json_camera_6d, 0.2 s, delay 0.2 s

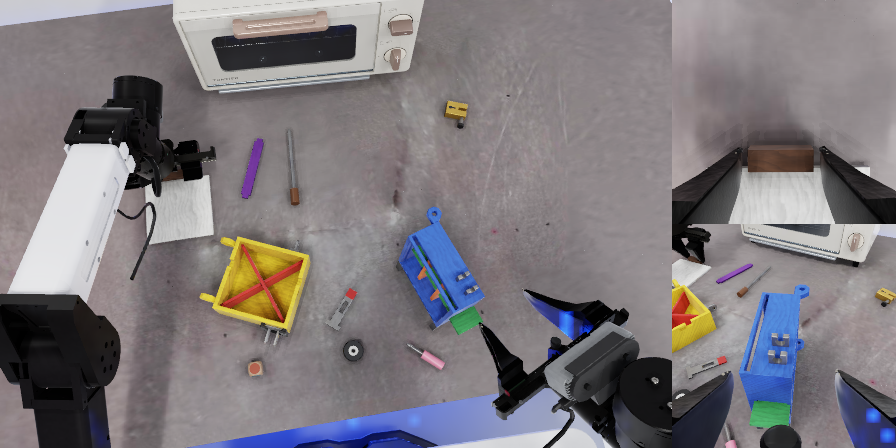R 197 103 572, -48 -52 70, 83 -52 19, 64. L -270 -83 825, -5 9 100, 99 -15 6, 48. Camera 764, 0 -34 -94
{"right": {"position": [0.197, 0.103, 0.572], "rotation": [-0.266, -0.679, -0.684, 0.834, -0.518, 0.190], "gripper": 0.064}, "left": {"position": [-0.270, -0.083, 0.825], "rotation": [-0.153, -0.985, 0.077, 0.987, -0.149, 0.061], "gripper": 0.048}}

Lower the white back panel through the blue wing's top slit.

{"right": {"position": [0.197, 0.103, 0.572], "rotation": [-0.267, -0.679, -0.684, 0.833, -0.519, 0.190], "gripper": 0.064}, "left": {"position": [-0.270, -0.083, 0.828], "rotation": [-0.153, -0.985, 0.081, 0.987, -0.149, 0.061], "gripper": 0.027}}
